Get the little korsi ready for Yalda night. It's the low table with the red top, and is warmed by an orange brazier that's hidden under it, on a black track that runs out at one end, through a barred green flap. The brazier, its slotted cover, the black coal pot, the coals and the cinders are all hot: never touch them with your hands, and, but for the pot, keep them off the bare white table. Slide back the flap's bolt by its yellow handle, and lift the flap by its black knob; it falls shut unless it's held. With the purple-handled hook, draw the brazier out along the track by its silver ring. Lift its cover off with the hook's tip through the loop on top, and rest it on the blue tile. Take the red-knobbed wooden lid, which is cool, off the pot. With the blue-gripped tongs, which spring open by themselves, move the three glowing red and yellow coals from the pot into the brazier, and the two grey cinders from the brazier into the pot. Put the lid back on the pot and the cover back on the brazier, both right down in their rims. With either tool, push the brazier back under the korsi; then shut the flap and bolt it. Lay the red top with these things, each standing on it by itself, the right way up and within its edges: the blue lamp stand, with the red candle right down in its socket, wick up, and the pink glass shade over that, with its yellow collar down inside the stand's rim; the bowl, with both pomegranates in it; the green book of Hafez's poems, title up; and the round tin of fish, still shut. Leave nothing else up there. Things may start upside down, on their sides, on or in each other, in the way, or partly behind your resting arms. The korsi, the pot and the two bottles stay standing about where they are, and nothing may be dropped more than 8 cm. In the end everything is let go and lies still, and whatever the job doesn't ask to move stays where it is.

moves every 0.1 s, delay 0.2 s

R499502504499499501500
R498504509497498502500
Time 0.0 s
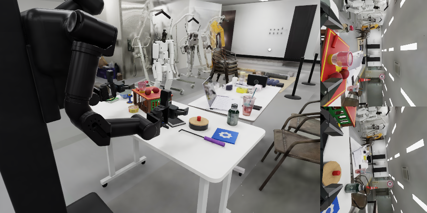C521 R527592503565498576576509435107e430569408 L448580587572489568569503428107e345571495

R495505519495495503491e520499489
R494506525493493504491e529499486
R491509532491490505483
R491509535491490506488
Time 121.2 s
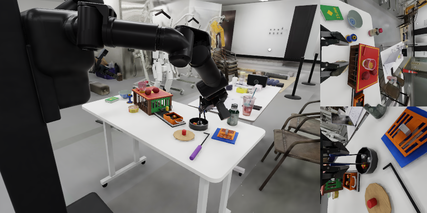C521 R557599505485575564408512463030e513510421 L422571585568557545555500416042e308497560

R499493502
R498498501
hold
hold
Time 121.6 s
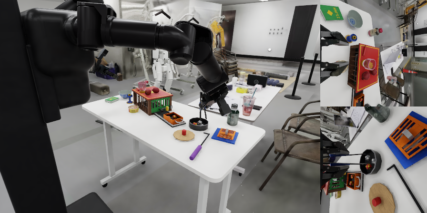C521 R557597505485575564408513464030e514508419 L422571585568557545555500416042e308497560

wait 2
R498501502500502501500
R497501503500504502500
R493501507500509503500
R491501509499513504500
R487501512499514506500
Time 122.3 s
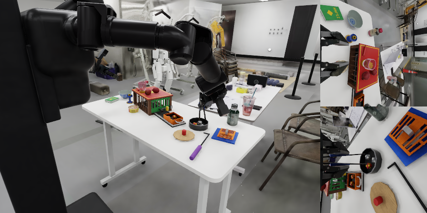C521 R556598506489575565404509473030e514508418 L422571585568557545555500416042e308497560

R487501514500515506500
R487503513500515505500
R487504512499514505500
R490510508499510504500
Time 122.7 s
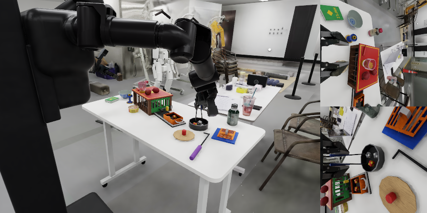C521 R552599511498575566400501496030e514507418 L422571585568557545555500416042e308497560

R492514507500507503500
R495519503500504501500
R497520501
R499518500
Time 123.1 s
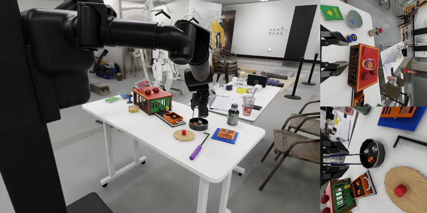C521 R549605513501575566400498504030e513509419 L422571585568557545555500416042e308497560

R499515500
R499510500
R498507500
R499504501500499501486
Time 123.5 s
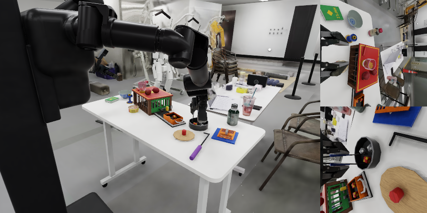C521 R549609513502575566400498505030e513512421 L422571585568557545555500416042e308497560

R499502501500499501486
R499501501499500500489
R499501500499500500491
R499501501500500500491
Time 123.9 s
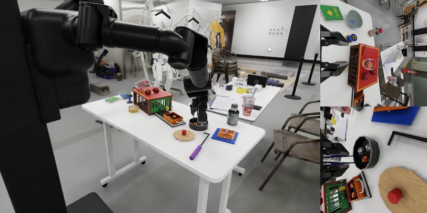C521 R549610513501576565400498504025e513513421 L422571585568557545555500416042e308497560

R499501501500500500491
R499497500
R499493500
R501485500
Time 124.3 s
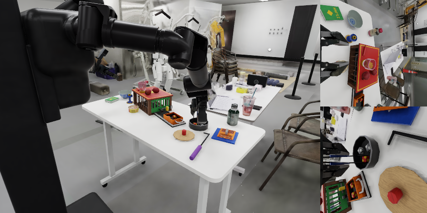C521 R549610513501576565400497504025e513512421 L422571585568557545555500416042e308497560

R502479500
R503475500
R503474501
R503480501
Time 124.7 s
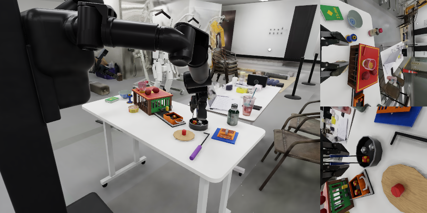C521 R548604513500576565400497504025e513509419 L422571585568557545555500416042e308497560

R502486502
R501493500
R502496501
R502498500
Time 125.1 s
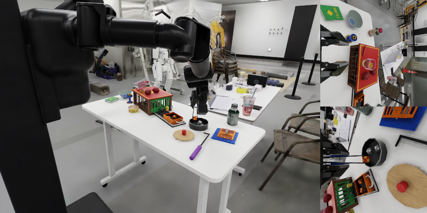C521 R549598513501576565400497504025e514506417 L422571585568557545555500416042e308497560

R502498500e499503497
R501498500
hold
hold
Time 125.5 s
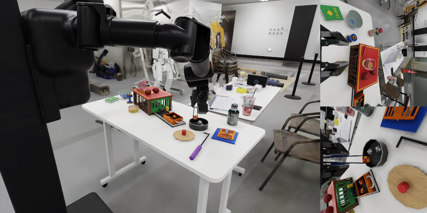C521 R549597513501576565400498504025e514506417 L422571585568557545555500416042e308497560

hold
hold
hold
hold
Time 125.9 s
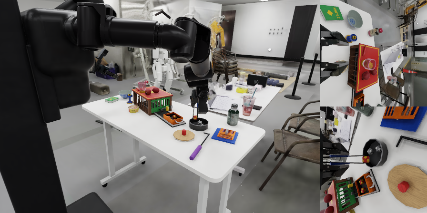C521 R549597513501576565400498504025e514506416 L422571585568557545555500416042e308497560

hold
R496496502
R491491505500500501490
R482484511501501503490
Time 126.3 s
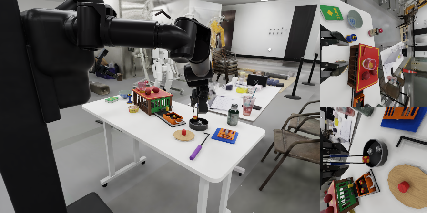C521 R548598513501576565400497504025e514506416 L422571585568557545555500416042e308497560

R476480515501502503490
R481485512
R479492513501501503490
R473499514501502504490
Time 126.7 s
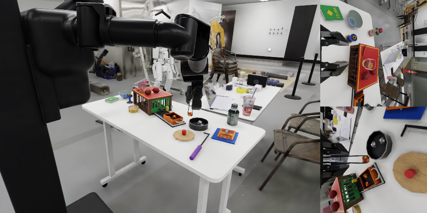C521 R540592518499576565400493507025e514504416 L422571585568557545555500416042e308497560

R471500515501501504490
R472510514500500504490
R474519514500501503490
R480516510
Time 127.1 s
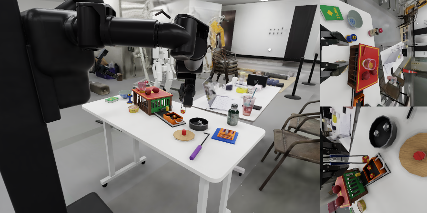C521 R531592523497575566401488509025e514505418 L422571585568557545555500416042e308497560

R488518505
R493522504500500501490
R494525502
R496522500e497515505
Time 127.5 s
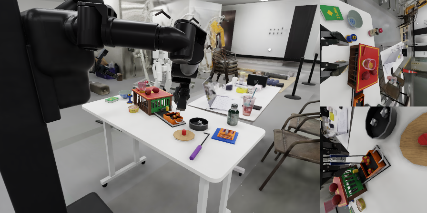C521 R525600526496575567401486510025e513509421 L422571585568557545555500416042e308497560

R498516500e497513502
R498512500
R499507501
R499504502
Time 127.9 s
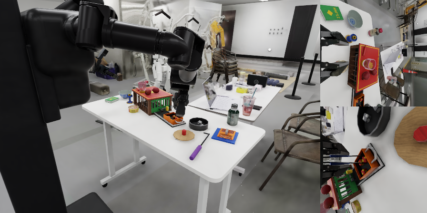C521 R525607526496575566401486510025e513514423 L422571585568557545555500416042e308497560

R499501502
hold
R499500501501500500514
hold
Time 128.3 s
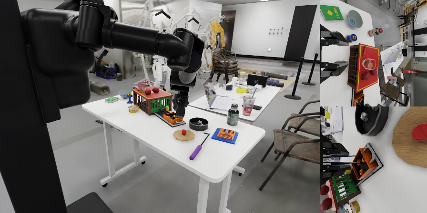C521 R525608526496575566401486510026e512515423 L422571585568557545555500416042e308497560

hold
R501500500500500500491
R501500500500500500490
R500500500500500500492
